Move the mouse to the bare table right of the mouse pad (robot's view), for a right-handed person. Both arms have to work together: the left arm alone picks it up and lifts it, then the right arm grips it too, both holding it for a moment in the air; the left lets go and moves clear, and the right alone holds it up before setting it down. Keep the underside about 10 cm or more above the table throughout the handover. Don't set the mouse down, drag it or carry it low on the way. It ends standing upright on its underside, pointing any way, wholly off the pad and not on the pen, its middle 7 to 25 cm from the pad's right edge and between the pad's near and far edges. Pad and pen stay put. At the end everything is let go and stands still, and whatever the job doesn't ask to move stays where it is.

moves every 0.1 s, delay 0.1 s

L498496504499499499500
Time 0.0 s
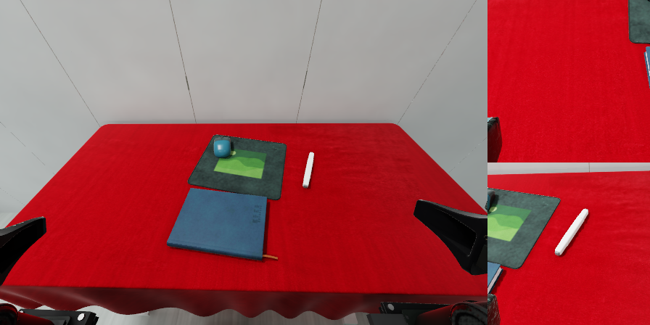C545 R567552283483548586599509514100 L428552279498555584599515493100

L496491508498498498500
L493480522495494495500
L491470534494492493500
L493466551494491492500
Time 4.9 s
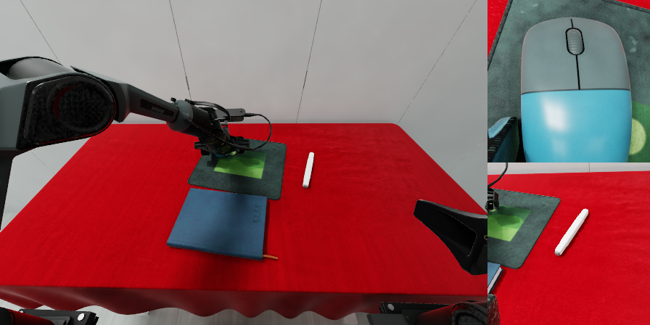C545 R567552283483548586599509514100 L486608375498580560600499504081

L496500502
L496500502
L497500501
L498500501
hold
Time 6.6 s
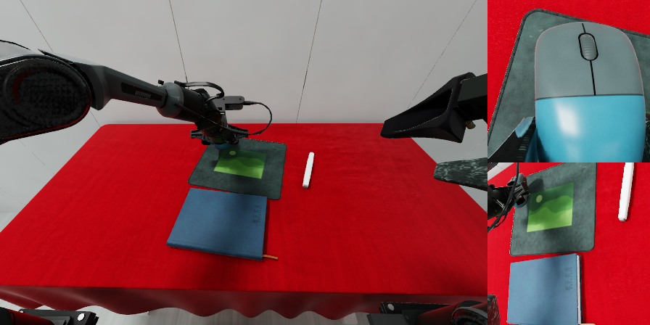C545 R550539297462570560578559480100 L485593375502580561600500497057

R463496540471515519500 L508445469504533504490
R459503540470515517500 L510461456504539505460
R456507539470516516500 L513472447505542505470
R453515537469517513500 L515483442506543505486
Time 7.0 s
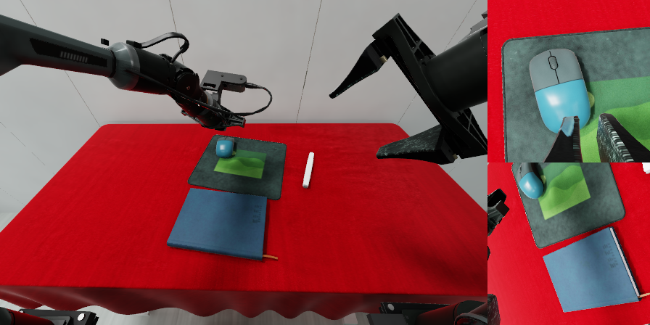C545 R538539311456580542560561447100 L488577363523578558590505457000

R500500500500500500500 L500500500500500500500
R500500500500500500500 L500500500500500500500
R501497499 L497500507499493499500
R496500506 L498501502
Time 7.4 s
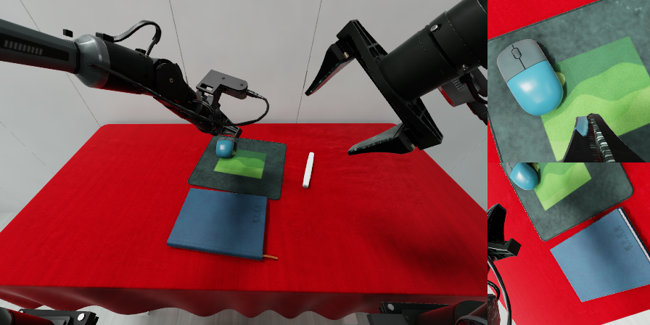C545 R535540313455581537555558440100 L489576357530577556583507445000

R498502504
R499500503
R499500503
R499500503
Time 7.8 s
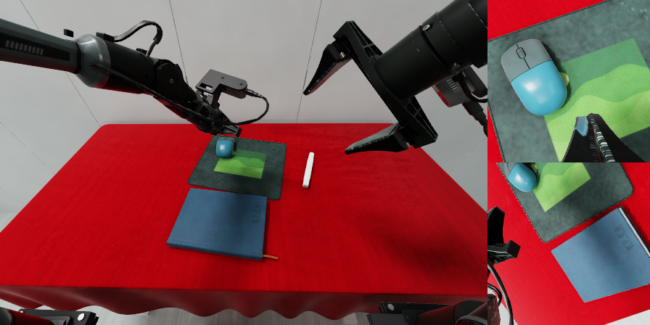C545 R534541314455582537554557439100 L489576358529577556584507446000

R499500502
hold
hold
hold
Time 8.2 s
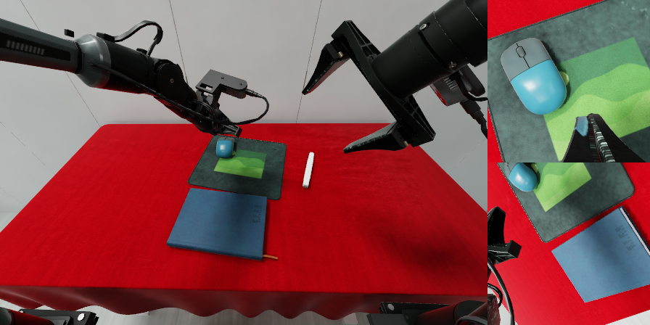C545 R534541314455582536554557439100 L489576358529578556584507447000

hold
L500503501500498499540
L499507502499496499540
L497517507499490498540
L496525511498485498540
L496534515498479497538
